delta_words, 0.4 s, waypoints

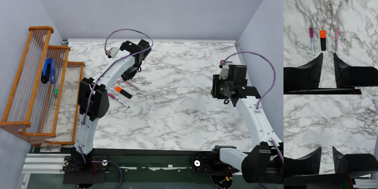R 347 801 460, -2 77 63, 100 1 2, 33. L -82 815 557, -42 85 31, 56 -3 83, 29. Camera 951, 0 87 49, 100 0 0

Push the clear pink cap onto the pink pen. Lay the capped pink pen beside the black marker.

R right 1 up 3 away 3 tipaway 1 open 1 L right 1 up 7 near 5 tipaway 0 open 1
